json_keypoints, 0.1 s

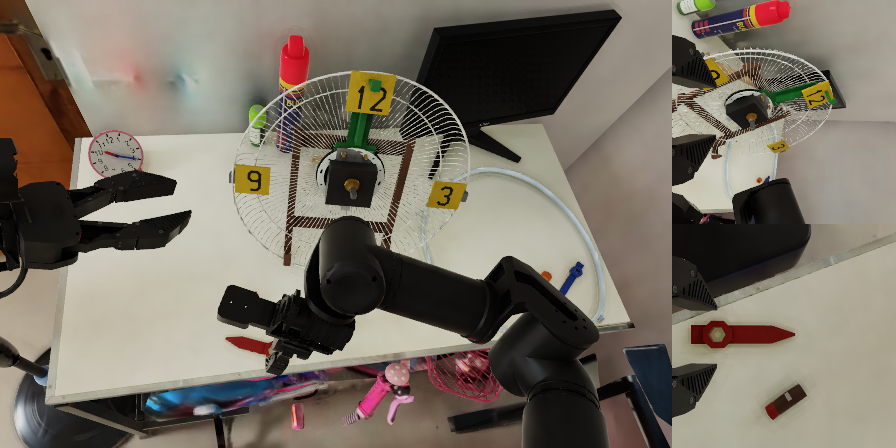R 351 -58 50, 8 16 -98, 93 -37 1, 52. L 480 75 349, 35 -86 -36, -93 -37 0, 45. Camera 158 -11 893, 44 -20 -87, -15 -98 14
{"right": {"points": [342.5, -77.5, 168.2, 317.9, -44.7, 49.8, 385.1, -71.5, 50.5]}, "left": {"points": [437.6, 178.5, 392.5, 449.4, 62.6, 349.0, 509.7, 86.9, 349.3]}}

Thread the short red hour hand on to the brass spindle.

{"right": {"points": [339.1, -75.6, 152.4, 313.6, -42.9, 34.2, 380.4, -69.2, 34.3]}, "left": {"points": [437.5, 178.5, 392.4, 449.3, 62.6, 348.9, 509.7, 87.0, 349.1]}}
